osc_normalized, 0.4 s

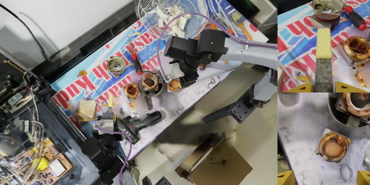R 286 -79 189, 5 22 -98, 95 -33 -2, 50. L 360 208 137, 66 -63 -42, -68 -73 3, 15. Camera 198 212 958, 18 -18 -97, -68 -73 1

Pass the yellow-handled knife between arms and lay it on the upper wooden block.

[-0.002, 0.001, 0.002, 0.000, 0.000, 0.000, -0.07, 0.121, 0.163, -0.032, 0.030, 0.055, 0.446, 1.00]
